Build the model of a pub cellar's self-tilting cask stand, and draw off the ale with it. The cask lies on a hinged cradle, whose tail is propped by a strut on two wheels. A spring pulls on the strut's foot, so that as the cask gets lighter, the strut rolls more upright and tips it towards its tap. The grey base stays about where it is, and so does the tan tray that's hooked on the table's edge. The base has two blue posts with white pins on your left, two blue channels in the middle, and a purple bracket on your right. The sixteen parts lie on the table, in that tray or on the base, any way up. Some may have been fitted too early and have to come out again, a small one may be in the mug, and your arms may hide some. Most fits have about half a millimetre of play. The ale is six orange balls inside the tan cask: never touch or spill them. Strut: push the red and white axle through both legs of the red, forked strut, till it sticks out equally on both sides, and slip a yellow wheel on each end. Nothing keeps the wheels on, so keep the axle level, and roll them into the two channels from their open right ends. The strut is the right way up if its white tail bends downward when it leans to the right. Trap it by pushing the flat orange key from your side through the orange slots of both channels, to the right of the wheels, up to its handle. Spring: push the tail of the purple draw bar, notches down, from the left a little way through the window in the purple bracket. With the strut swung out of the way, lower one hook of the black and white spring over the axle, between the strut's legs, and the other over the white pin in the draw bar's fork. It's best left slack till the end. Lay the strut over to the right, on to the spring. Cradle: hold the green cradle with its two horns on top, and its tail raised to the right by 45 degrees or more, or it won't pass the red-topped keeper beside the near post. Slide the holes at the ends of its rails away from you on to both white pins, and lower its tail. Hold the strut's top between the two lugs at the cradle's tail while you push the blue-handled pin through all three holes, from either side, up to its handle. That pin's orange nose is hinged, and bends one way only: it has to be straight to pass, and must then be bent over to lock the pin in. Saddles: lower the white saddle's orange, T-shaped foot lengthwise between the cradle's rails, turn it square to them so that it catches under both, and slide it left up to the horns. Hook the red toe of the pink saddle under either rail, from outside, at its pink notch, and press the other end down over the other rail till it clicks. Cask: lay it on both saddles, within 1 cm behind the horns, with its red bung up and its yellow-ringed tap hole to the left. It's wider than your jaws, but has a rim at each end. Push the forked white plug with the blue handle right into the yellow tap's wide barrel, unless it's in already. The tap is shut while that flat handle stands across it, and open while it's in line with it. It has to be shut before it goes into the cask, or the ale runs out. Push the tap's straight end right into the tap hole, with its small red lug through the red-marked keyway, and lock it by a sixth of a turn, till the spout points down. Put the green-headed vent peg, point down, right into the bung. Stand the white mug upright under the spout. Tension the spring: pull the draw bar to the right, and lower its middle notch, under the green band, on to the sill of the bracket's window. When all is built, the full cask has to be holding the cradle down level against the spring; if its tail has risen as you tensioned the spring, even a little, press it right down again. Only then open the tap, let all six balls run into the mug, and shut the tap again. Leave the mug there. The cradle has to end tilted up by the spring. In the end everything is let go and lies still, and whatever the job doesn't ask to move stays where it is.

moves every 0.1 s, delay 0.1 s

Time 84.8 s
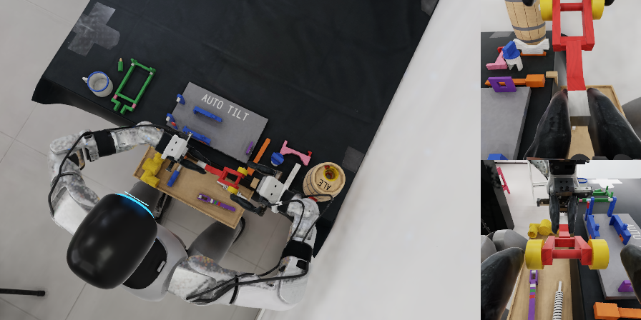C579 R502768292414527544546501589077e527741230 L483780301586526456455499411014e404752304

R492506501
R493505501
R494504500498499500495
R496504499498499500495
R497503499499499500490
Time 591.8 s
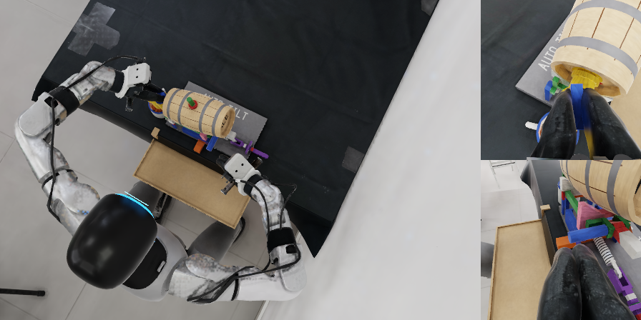C579 R489774306432542560566500575000e528739236 L456770346580559497508484402009e397723311

L500500504495479503493
L500500503495479503493
L499500503495480503493
L499500503495481503493
L499500503496483503493
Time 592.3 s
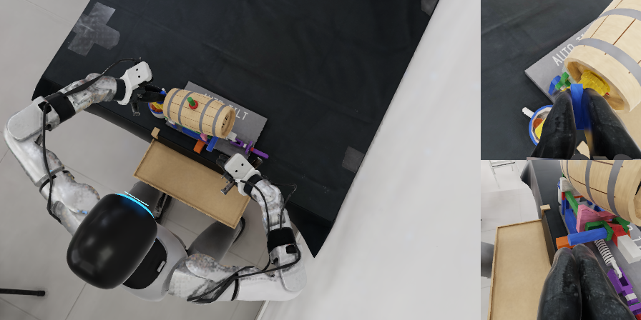C579 R489774306432542560566500575000e528739236 L456771347576563516537478410009e394720309

L498500502496485503493
L498499502496485502493
L498499502496485502493
L498499502497485502493
L498499502497486502493
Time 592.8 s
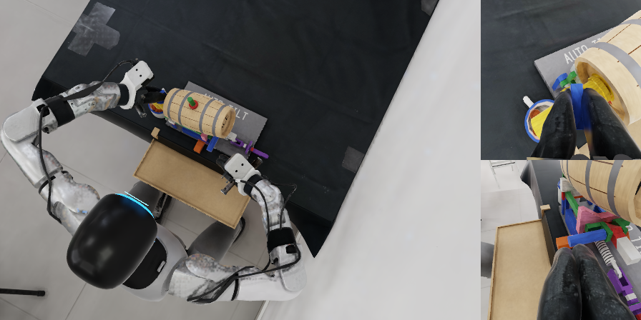C579 R489774306432542560566500575000e528739236 L455771348569567528557475421009e393719308

L498499502497486502493
L498499502496486502493
L498499502496484502493
L498499502496483503493
L499494504498483503493
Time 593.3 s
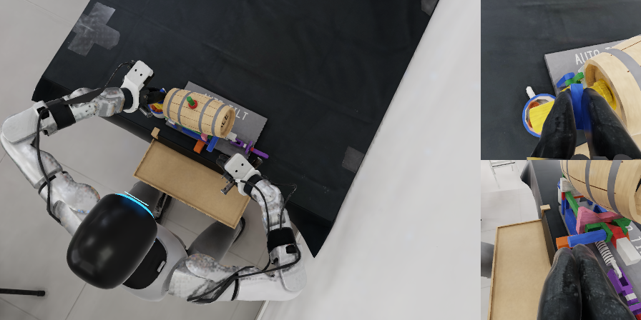C579 R489774306432542560566500575000e528739236 L455772349559570539574472439009e394725307

L499492503498485503493
L497494503498486503493
L495495503498487502493
L493496503499492502493e533544492
L492498503500495502493e518521495
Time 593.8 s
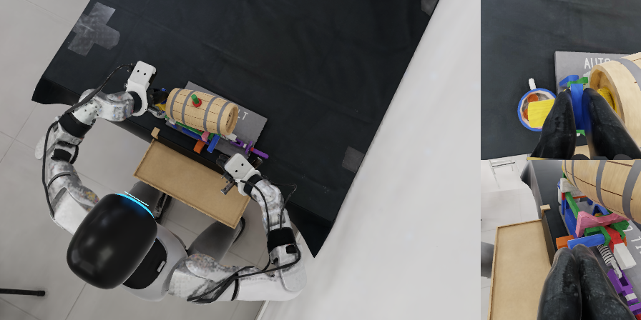C579 R489774306432542560566500575000e528739236 L456771349548575546585472457009e400748305

L493499502
L494498502
L495498501
L495498501e496497500
L496498501e494496501
